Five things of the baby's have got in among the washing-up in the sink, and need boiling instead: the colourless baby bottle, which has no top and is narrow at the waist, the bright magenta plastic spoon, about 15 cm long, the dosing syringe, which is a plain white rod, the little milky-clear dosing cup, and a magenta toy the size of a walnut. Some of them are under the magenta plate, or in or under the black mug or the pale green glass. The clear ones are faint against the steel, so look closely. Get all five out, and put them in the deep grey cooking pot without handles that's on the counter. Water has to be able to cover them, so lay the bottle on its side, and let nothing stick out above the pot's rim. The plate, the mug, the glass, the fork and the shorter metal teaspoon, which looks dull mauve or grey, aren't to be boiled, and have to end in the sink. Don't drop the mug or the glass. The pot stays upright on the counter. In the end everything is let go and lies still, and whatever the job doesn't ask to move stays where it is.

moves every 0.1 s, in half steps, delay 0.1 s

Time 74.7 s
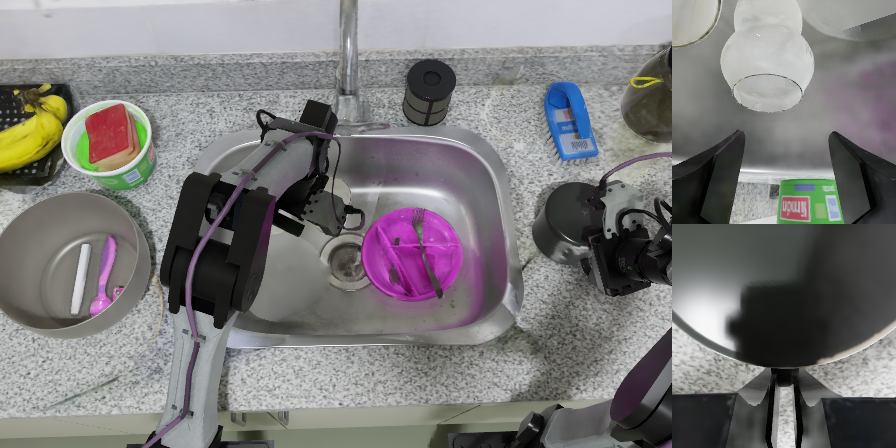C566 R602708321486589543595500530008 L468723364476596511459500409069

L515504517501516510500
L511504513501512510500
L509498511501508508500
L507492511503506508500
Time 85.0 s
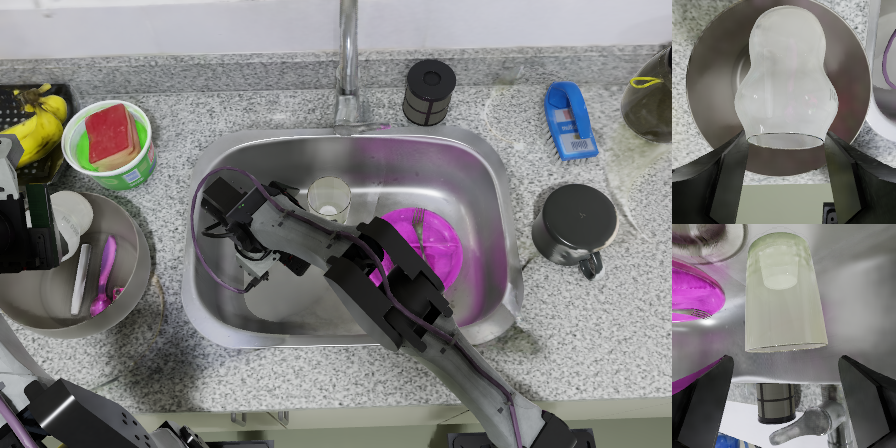C566 R490726361530584545425491566086 L401669321501582557600496503061

R515516491496492474500 L481456513526502506490
R519512489496494476500 L483456515524502508490
R523508486496494476500 L487458517524504508490
R525504488498496478500 L490456521523504510490
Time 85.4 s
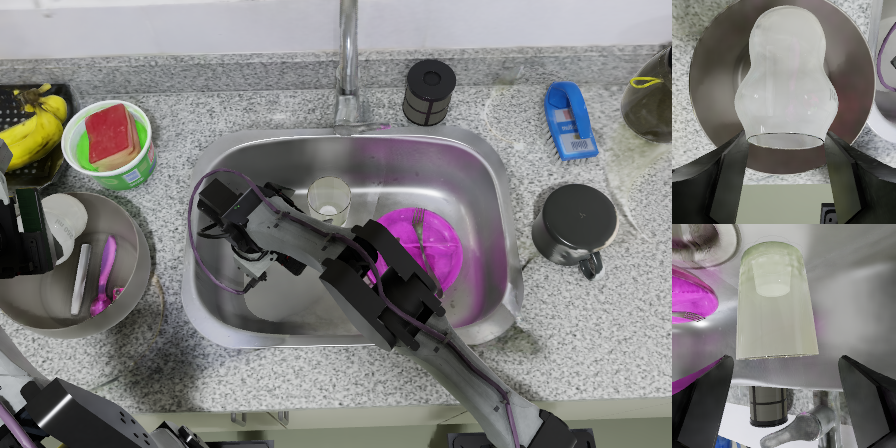C566 R489727361531584545424493565086 L400669320502582558600495505061

R525502488497496480500 L491458519521504510490
R523502488497496480500 L489456519521504510490
R525502488497496480500 L489454519521504510490
R523504488497498482500 L489458517519504509490
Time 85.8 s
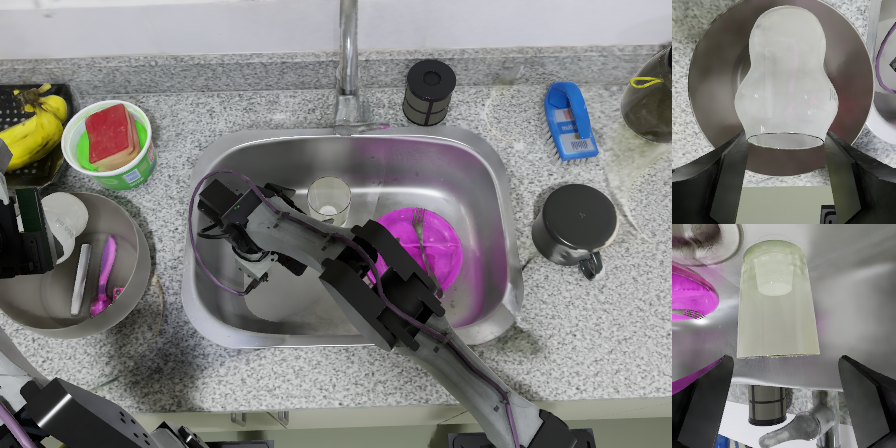C566 R489727361533583546423495564086 L400669321502580560600494504061

R519506489499498486500 L491462515515504509490
R515508493499500490500 L493472512512504507490
R510508495498500494500 L493482508506502506490
R506506496 L494492504
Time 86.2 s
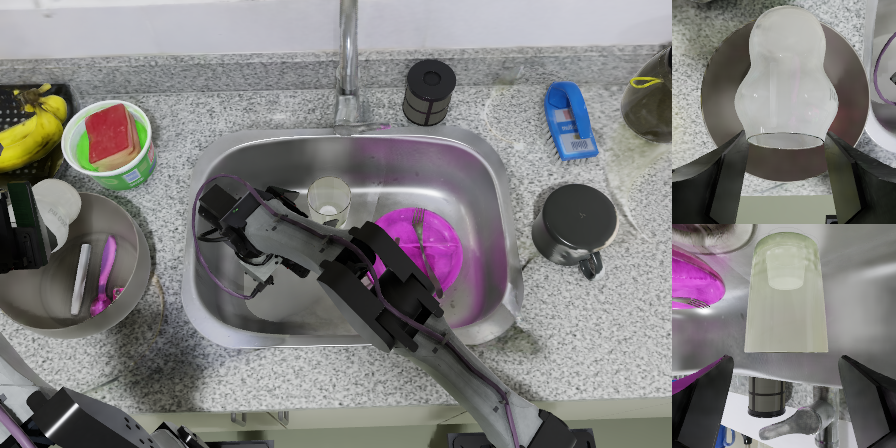C566 R491727360537581546422500563086 L400665322501576565600497503061

R502504498 L496496500
hold
hold
hold
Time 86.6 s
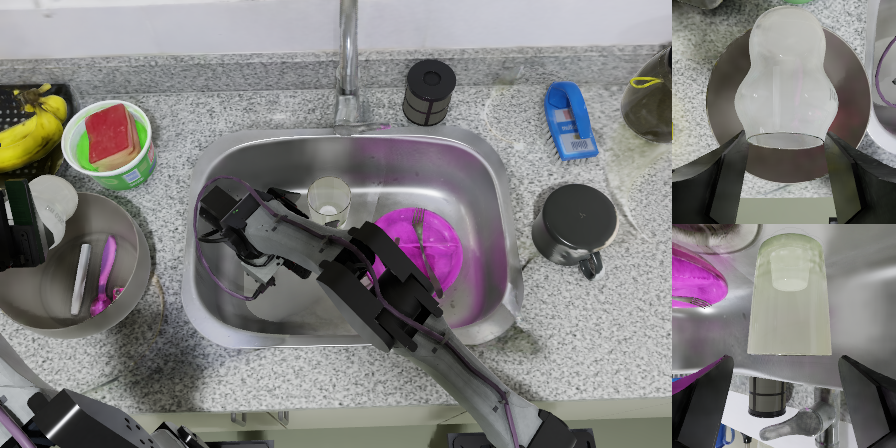C566 R492727360538581546422500563086 L399664323500575566600498502061

hold
R507514511 L494530498
R513528521 L488560495
R514532527 L486576493
R514536533 L490594493
R515534541504502506500 L494594500
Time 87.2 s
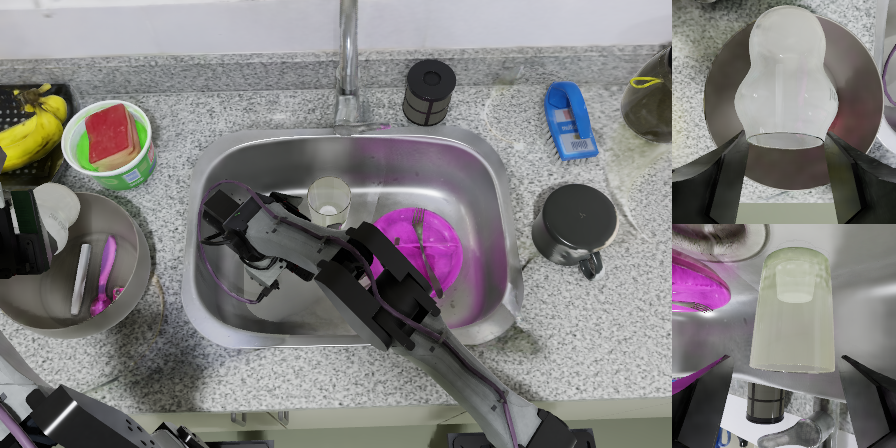C566 R494732360540581544422505562086 L398672322499576565600499503061

R513528545505502508500 L496594502
R505520538505502508500 L498572502
R504518534505500508500 L496562504
R502516532505500508500 L496558504
